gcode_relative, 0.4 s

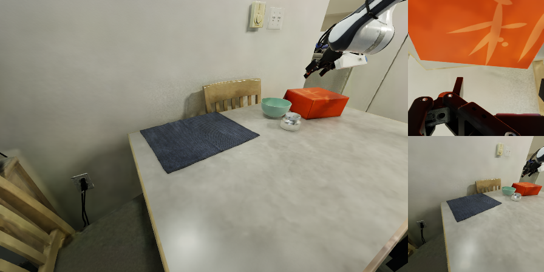R 762 -288 188, 54 -19 -82, 26 96 -5, 88. Camera 263 633 363, 75 -41 -52, -49 -87 -1

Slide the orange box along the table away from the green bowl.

G91 G1 X33.7 Y-7.7 Z-19.4 A0.5 B-3.6 C-1.2 S87.6
